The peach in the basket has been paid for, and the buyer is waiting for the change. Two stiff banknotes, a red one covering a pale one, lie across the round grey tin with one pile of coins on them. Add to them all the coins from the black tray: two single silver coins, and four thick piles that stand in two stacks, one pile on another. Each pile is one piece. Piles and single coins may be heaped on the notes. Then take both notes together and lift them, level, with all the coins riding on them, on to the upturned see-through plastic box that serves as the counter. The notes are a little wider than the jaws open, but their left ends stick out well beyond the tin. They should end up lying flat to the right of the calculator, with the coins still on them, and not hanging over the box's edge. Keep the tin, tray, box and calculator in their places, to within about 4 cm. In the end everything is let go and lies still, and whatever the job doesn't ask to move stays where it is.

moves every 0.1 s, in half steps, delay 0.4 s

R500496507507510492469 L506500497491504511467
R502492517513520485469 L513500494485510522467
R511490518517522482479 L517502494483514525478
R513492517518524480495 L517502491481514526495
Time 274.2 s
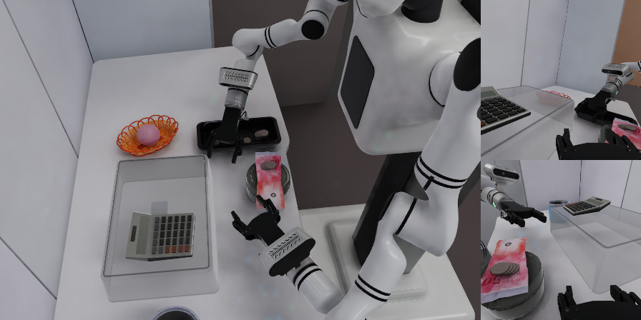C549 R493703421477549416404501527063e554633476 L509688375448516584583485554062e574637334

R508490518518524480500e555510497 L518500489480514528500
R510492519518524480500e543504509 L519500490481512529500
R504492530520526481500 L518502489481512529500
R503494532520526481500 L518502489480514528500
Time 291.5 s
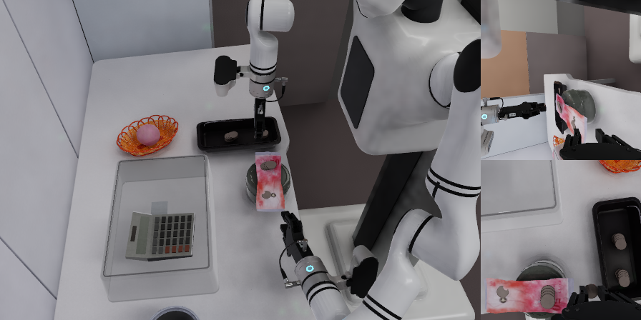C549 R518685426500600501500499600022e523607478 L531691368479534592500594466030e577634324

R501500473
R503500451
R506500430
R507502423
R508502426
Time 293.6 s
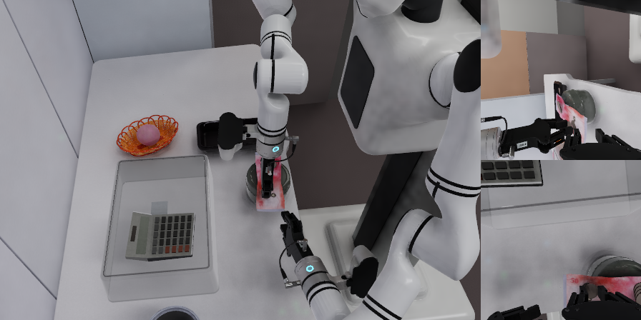C549 R521692388500600501500499600022e524604440 L531691368479534592500594466030e577634324

hold
hold
R500482500
R500466500
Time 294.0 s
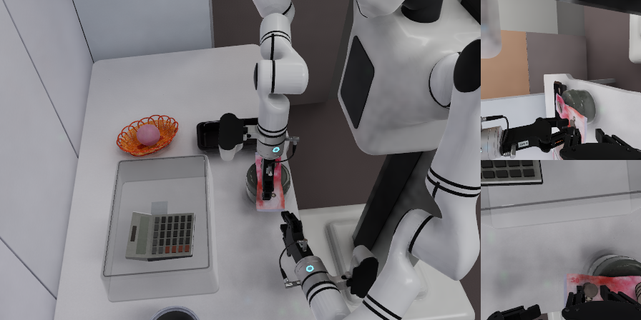C549 R521693388500600500500500600031e523603440 L531691368479534592500594466030e577634324

R495456509
R492456518
R482472543e473474542
R476490562500498500500e473482563
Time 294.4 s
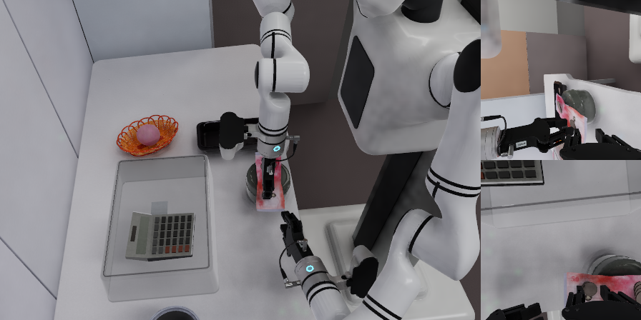C549 R521691387500600500499500600031e522602440 L531691368479534592500594466030e577634324

R472498569
R473500567
R474500573500500500500
R474500577500498500500
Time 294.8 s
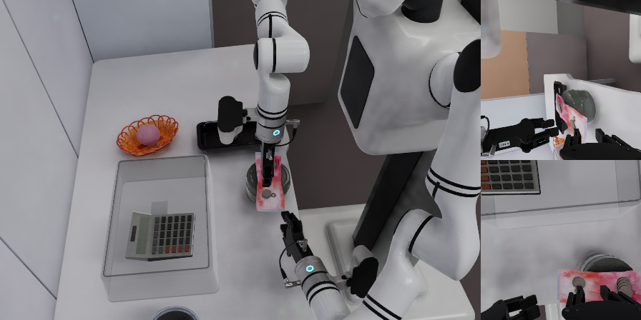C549 R520684393500600500498500600031e519598446 L531691368479534592500594466030e577634324

R482500552
R482502552
R481502561500498500500
R474504577
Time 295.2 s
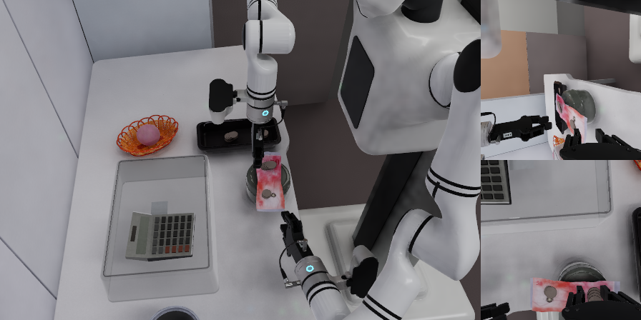C549 R516684404499600500496500600031e516597457 L531691368479534592500594466030e577634324

R482502552e510508547
R483510550501500498500e514512545
R482518559
R477522572500500500500
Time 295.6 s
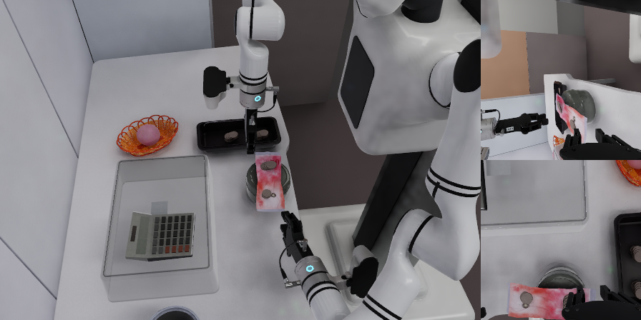C549 R511685418499600500494500600031e517597470 L531691368479534592500594466030e577634324

R483514550
R484518548500500500514
R480524555500496500514
R479530569503500499509
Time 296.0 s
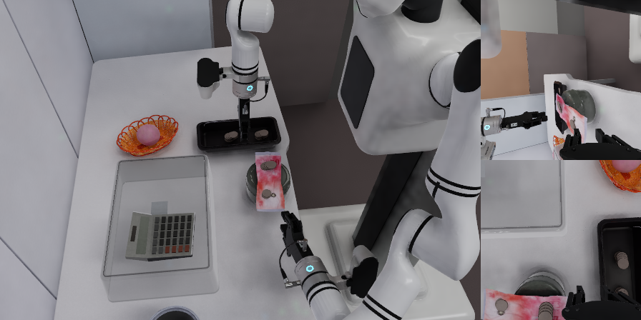C549 R508686427500600500492500600031e519598479 L531691368479534592500594466030e577634324

R484520548
R490524533
R493526528500500500500
R496526528e517520514
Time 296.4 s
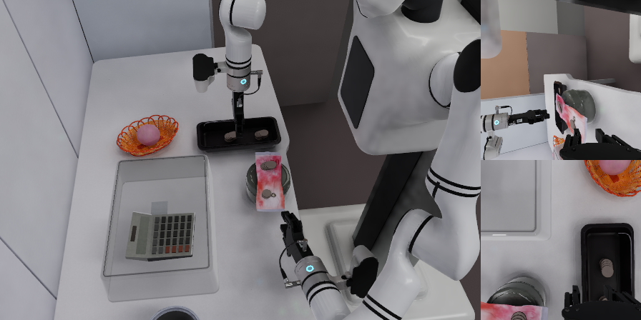C549 R505690437500600500489500599043e522598487 L531691368479534592500594466030e577634324

R495522520e515518511
R499520513
R500514509
R501512510
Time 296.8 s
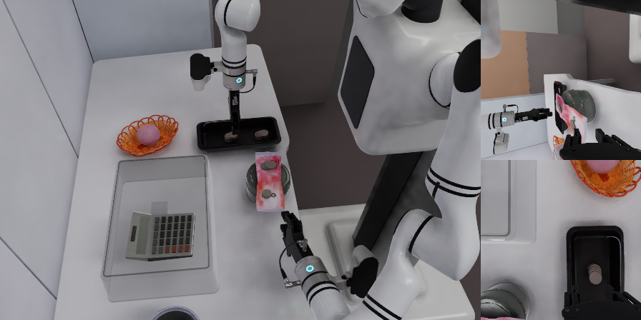C549 R502696446500600500488500599044e525599492 L531691368479534592500594466030e577634324

R500510509500498500500
R500510509
R500510509
R501510510
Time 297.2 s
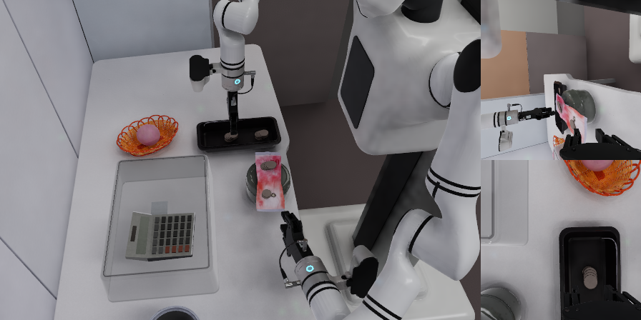C549 R501699449500600500489499599044e527602493 L531691368479534592500594466030e577634324

R500508507
R501504503
hold
hold
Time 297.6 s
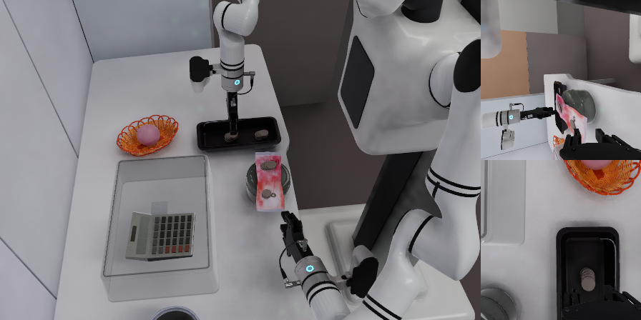C549 R501701450499600500488499599044e527602494 L531691368479534592500594466030e577634324

hold
R500514500
R497528501
R497534498
R498534496
R499530497
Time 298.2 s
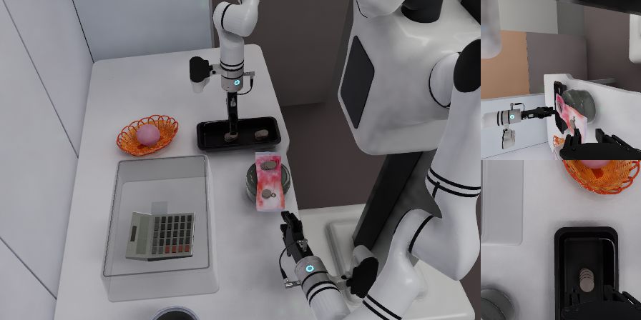C549 R500702451499600501488499599044e528603494 L531691368479534592500594466030e577634324

R501528498
R501522498
R503518499
R503510499498500499468
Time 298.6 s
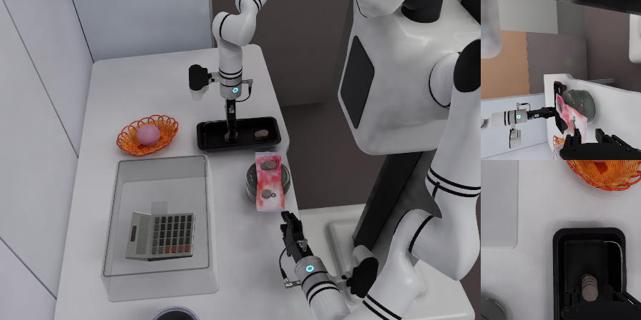C549 R499708451499600501488499599044e528606492 L531691368479534592500594466030e577634324

R501504498498500499468
R500502500500500500478
R500500500500500500486
R500500500500500500486
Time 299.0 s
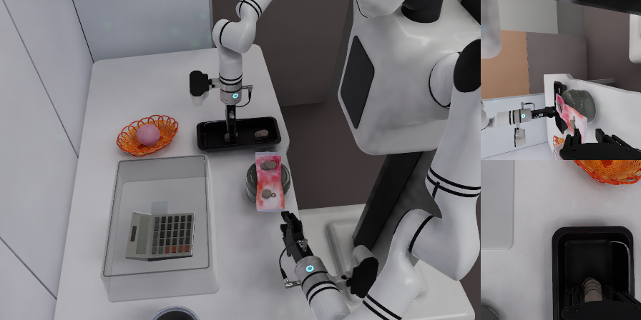C549 R499712451500600500488499599039e529608490 L531691368479534592500594466030e577634324

R500500500500500500486
R500478500
R500458500
R505428487
R514410476500504500490
R524428458500504500490e490488494
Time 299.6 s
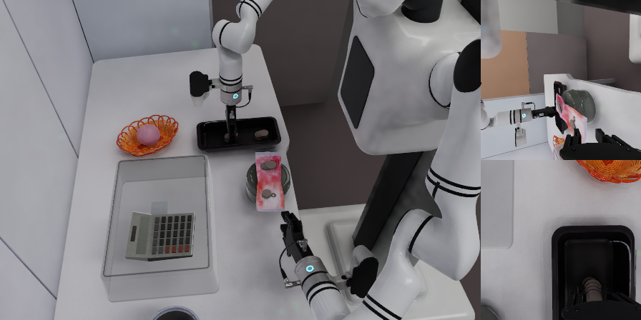C549 R500712451500600500488500599028e529608490 L531691368479534592500594466030e577634324

R529456457502506501490e492506482
R541470445500506500490
R524480463
R521480464500500500490
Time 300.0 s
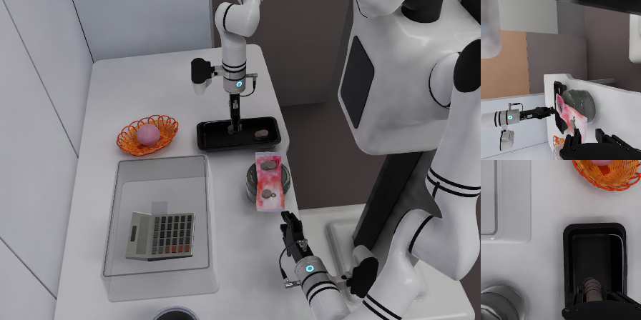C549 R502700447501600499489501599028e527603493 L531691368479534592500594466030e577634324

R526476462502506501490
R528474451
R521480464500502500490
R513486477
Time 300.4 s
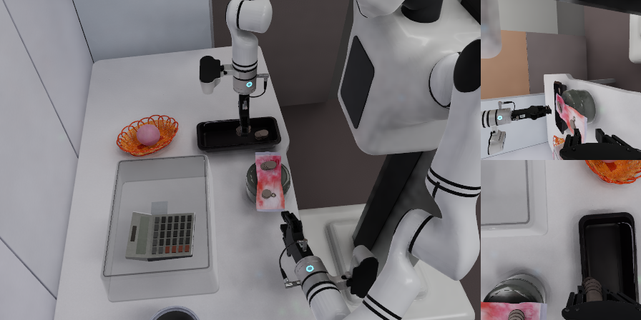C549 R509693438500600500494500600027e525604488 L531691368479534592500594466030e577634324

R513488482
R513488482
R511490481499502502490
R509492484
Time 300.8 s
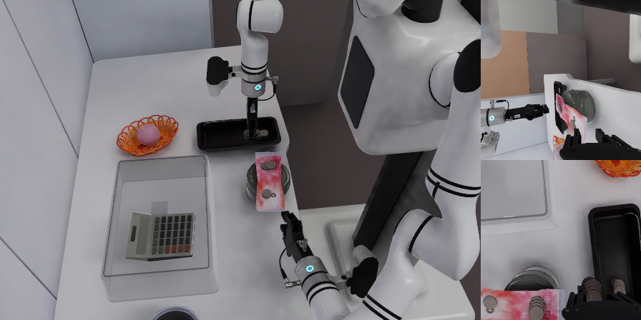C549 R513689431500600500498500600027e523604483 L531691368479534592500594466030e577634324

R506492490
R506492490
R505492491
R506494490
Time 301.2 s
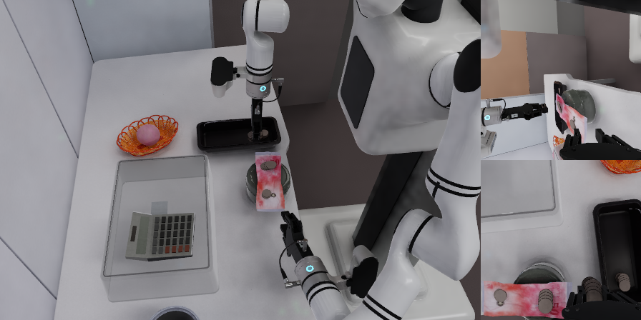C549 R516687427500600500499500600027e522604480 L531691368479534592500594466030e577634324

R506494490500502500490e502508488
R502494492
hold
hold
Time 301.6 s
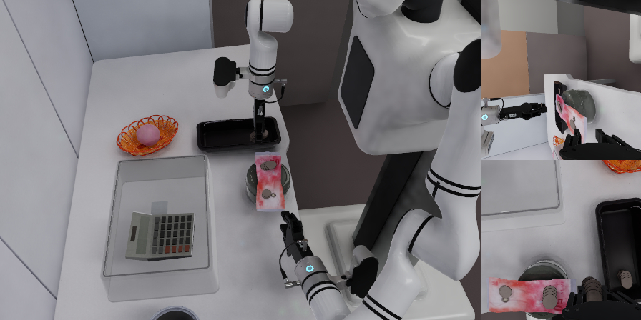C549 R517686426500600500499500600027e522605479 L531691368479534592500594466030e577634324

hold
hold
R507500476
R513502450
